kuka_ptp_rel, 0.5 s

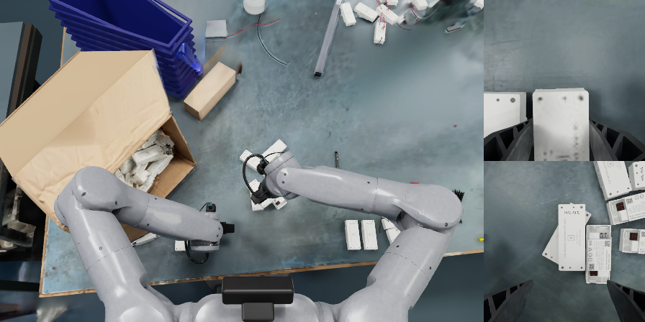R joints -10 -48 -7 -114 141 49 -63, 358 -59 161, 14 10 -99, 59 -81 0, 58. L joints -1 -58 51 -121 -147 -16 49, 269 111 28, 22 0 -98, 0 -100 0, 37. Camera 50 34 1220, 36 -1 -93, 0 -100 1

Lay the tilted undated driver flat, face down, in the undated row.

R: PTP_REL {A1 3.27, A2 -0.37, A3 -3.59, A4 0.05, A5 -0.34, A6 -1.37, A7 2.68}
R: GRIP(58.7)
L: PTP_REL {A1 0.72, A2 -0.50, A3 0.01, A4 1.16, A5 -0.33, A6 0.42, A7 -0.53}
L: GRIP(52.1)
